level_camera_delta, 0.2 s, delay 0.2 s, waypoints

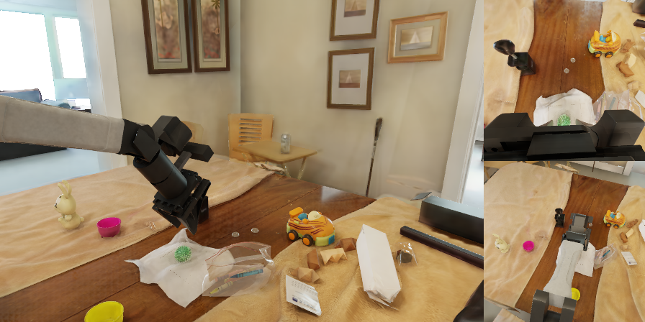R -127 332 636, 36 79 50, 80 1 -59, 48. Camera 424, 0 28 96, 100 0 0

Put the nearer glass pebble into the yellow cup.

R548513550513501490501
